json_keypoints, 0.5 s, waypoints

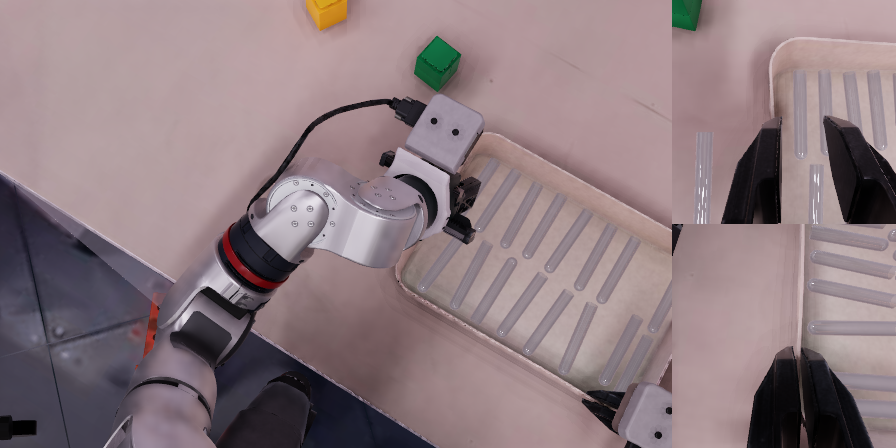R 245 -128 41, 5 76 -65, 99 4 12, 4. L 361 73 65, 63 -22 -75, -7 -97 23, 24. Camera 70 41 922, 22 13 -97, 49 -87 0
{"right": {"points": [238.6, -218.9, 118.8, 232.8, -128.1, 39.7, 256.4, -127.2, 42.5]}, "left": {"points": [285.4, 99.9, 154.1, 359.2, 52.0, 69.7, 362.3, 94.4, 59.7]}}

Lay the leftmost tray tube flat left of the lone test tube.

{"right": {"points": [239.0, -219.0, 120.7, 235.6, -128.1, 41.8, 255.5, -127.3, 44.3]}, "left": {"points": [284.2, 91.8, 127.0, 356.4, 43.1, 41.7, 360.1, 84.4, 31.9]}}
